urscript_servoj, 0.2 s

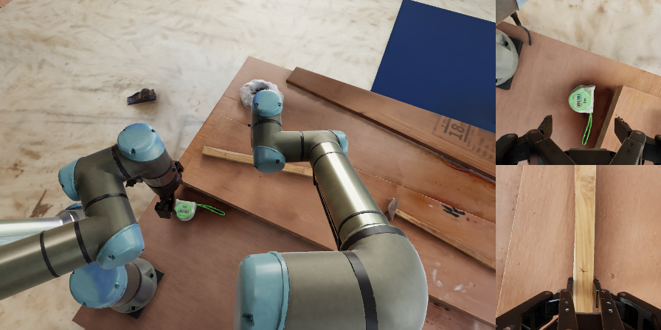R joints 117 -59 90 -122 -90 -75, 522 115 44, 0 0 -100, -98 -22 0, 29. L joints 54 -126 140 -105 -91 36, 263 270 130, 0 0 -100, 95 31 -1, 87. Camera 113 -30 881, 40 19 -90, 43 -90 0
servoj([2.0365, -1.0309, 1.5759, -2.1302, -1.5704, -1.3111]) # right
rq_move(171) # right
servoj([0.9405, -2.1915, 2.4419, -1.8243, -1.5851, 0.6352]) # left
rq_move(1) # left

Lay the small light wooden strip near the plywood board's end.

servoj([2.0381, -1.0257, 1.5727, -2.1308, -1.5703, -1.3085]) # right
rq_move(255) # right
rq_move(0) # left
